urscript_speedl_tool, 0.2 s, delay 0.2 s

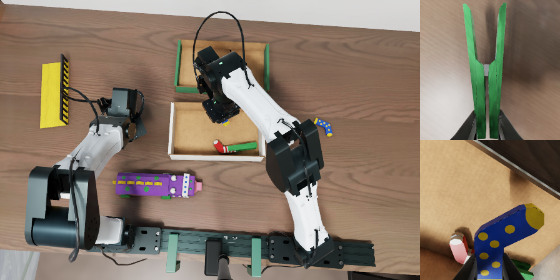R 47 837 342, 3 100 -5, 87 0 50, 18. L -238 873 316, -19 92 34, 90 2 44, 15. Camera 925, 1 95 31, 100 -1 0

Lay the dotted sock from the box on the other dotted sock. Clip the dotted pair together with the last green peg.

speedl(in_tool([-0.028, 0.118, 0.000, 0.02, -0.01, 0.70]), a=5) # right
rq_move(255) # right
speedl(in_tool([-0.001, 0.000, 0.001, 0.00, -0.01, 0.01]), a=5) # left
rq_move(255) # left
